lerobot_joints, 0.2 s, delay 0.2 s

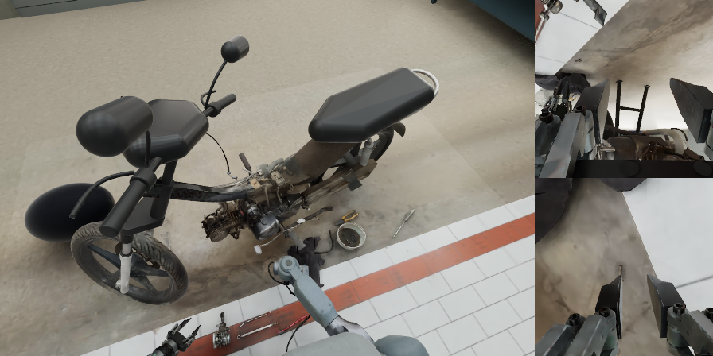R joints -55 89 7 77 98 39 75, 398 -96 97, 9 -4 -99, -95 30 -10, 22. L joints 36 -3 64 -97 129 25 -9, 294 337 240, 51 -55 -67, 73 68 -1, 49. Camera 112 74 1493, 53 -14 -83, -26 -96 0
{"right_j1.pos": -55.1, "right_j2.pos": 89.4, "right_j3.pos": 7.5, "right_j4.pos": 76.7, "right_j5.pos": 98.0, "right_j6.pos": 38.6, "right_j7.pos": 74.6, "right_grip.pos": 22, "left_j1.pos": 36.3, "left_j2.pos": -2.7, "left_j3.pos": 63.6, "left_j4.pos": -96.5, "left_j5.pos": 128.6, "left_j6.pos": 25.2, "left_j7.pos": -9.0, "left_grip.pos": 48}

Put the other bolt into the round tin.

{"right_j1.pos": -50.8, "right_j2.pos": 91.7, "right_j3.pos": 6.6, "right_j4.pos": 68.6, "right_j5.pos": 101.3, "right_j6.pos": 40.3, "right_j7.pos": 69.3, "right_grip.pos": 23, "left_j1.pos": 36.3, "left_j2.pos": -2.7, "left_j3.pos": 63.6, "left_j4.pos": -96.5, "left_j5.pos": 128.6, "left_j6.pos": 25.2, "left_j7.pos": -9.0, "left_grip.pos": 49}
